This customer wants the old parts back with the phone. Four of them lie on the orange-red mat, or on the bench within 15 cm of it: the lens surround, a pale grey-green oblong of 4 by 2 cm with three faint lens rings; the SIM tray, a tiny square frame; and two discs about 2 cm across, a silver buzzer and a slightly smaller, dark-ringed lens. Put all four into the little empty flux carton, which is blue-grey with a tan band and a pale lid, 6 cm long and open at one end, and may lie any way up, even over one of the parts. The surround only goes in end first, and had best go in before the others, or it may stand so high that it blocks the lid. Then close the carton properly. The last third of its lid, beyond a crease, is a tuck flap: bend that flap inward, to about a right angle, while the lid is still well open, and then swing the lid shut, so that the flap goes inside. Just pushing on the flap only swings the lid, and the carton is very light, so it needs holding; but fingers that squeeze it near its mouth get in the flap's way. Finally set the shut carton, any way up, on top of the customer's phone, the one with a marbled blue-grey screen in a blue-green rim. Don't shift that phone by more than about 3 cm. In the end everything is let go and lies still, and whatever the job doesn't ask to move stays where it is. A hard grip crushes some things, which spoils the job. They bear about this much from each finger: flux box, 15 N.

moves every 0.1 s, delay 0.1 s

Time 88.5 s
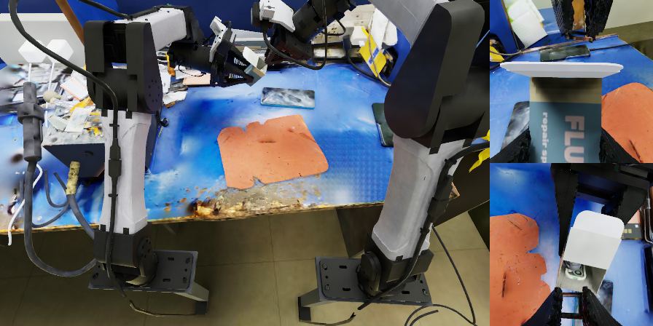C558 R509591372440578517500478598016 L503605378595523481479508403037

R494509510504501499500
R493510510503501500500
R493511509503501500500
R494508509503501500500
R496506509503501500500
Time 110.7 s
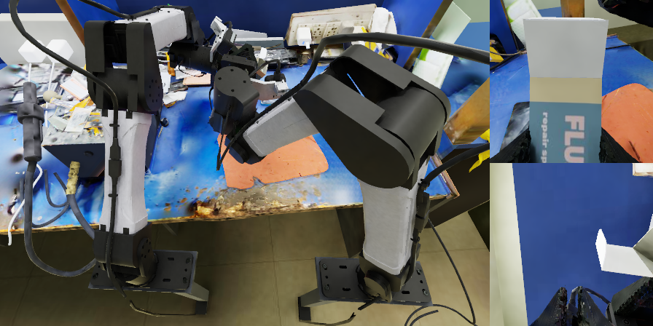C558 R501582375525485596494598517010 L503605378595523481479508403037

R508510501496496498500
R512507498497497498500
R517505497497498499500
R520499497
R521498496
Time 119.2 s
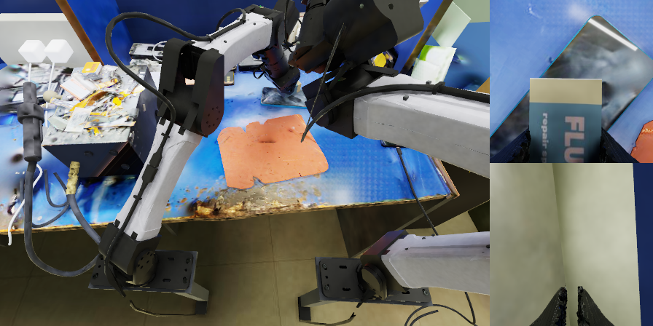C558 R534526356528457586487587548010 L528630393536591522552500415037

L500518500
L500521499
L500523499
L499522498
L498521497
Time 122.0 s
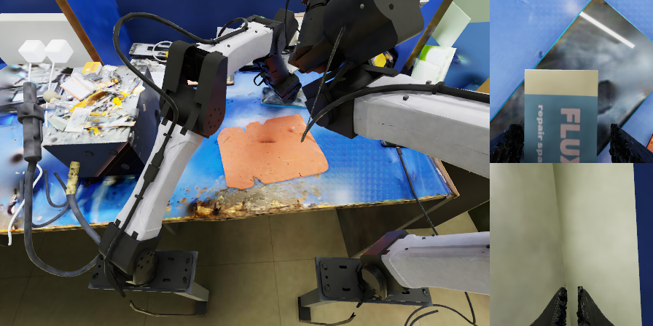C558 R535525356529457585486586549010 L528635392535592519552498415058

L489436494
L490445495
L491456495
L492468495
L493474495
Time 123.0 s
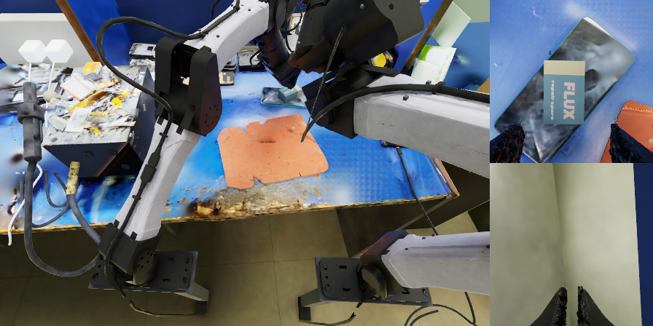C558 R535525356529457585486586548010 L525619390536591521552499415058

hold
L500505499
L500505500
L501505500
L501505501
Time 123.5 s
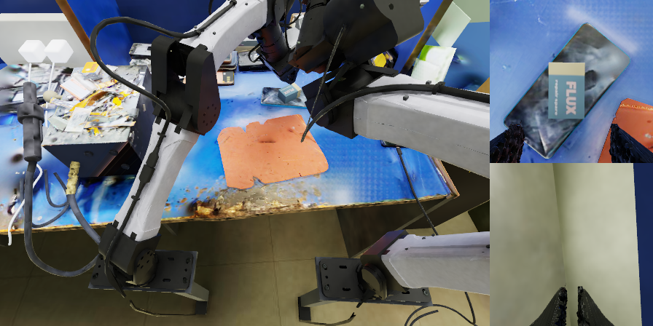C558 R535525356529457585486586548010 L525617390536591521552499414058

L501506501
L501506501
L501505501
L501506501
L501506500
L500509499
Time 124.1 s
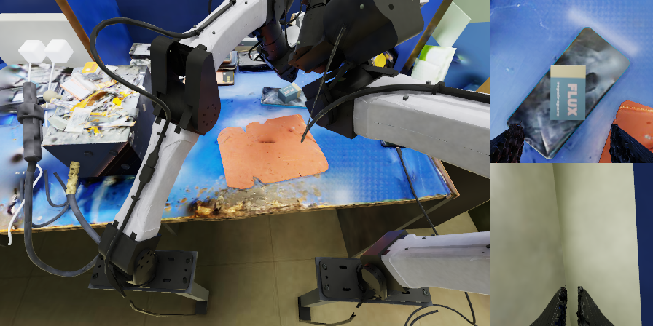C558 R535526356529457585487586548010 L525616391537590522552500414058

L500510499
L500510499
L500510499
L500508499
L500505499
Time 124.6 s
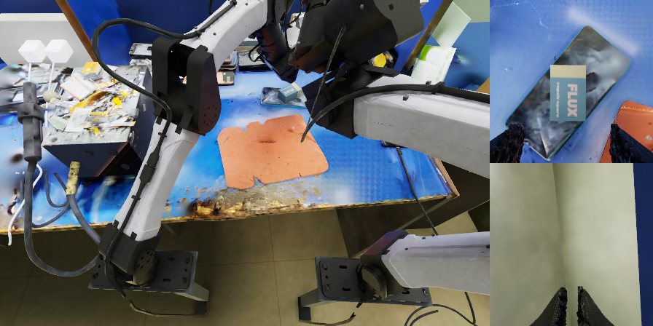C558 R535526356529457585487586548010 L525618391536591521552499414058

L500502499
hold
hold
hold
hold
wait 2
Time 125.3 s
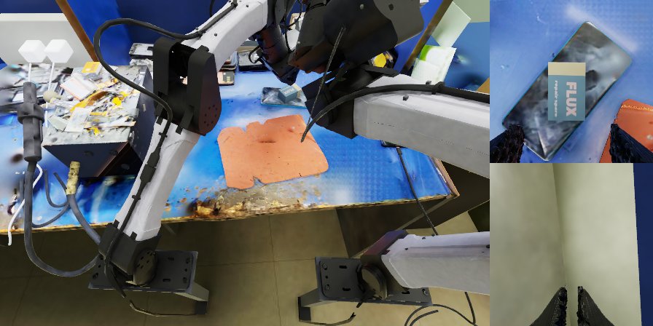C558 R535526356529457585487586548010 L525619390536591520552499414058

done
